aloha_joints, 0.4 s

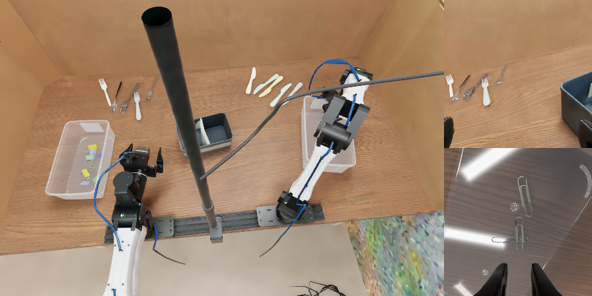R joints -35 123 104 -71 0 -48, 340 -495 93, -1 0 -100, 21 -98 0, 20. L joints -4 1 2 -6 4 12, 242 219 182, 98 -14 -12, -17 -97 -19, 93. Camera -188 -23 965, 46 -2 -89, -9 -100 -2
[-0.074, 0.011, 0.028, -0.106, 0.067, 0.205, 1.00, -0.616, 2.142, 1.809, -1.231, -0.003, -0.834, 0.21]

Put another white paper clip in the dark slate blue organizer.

[-0.074, 0.011, 0.028, -0.106, 0.067, 0.205, 1.00, -0.623, 2.158, 1.738, -1.156, -0.002, -0.839, 0.21]
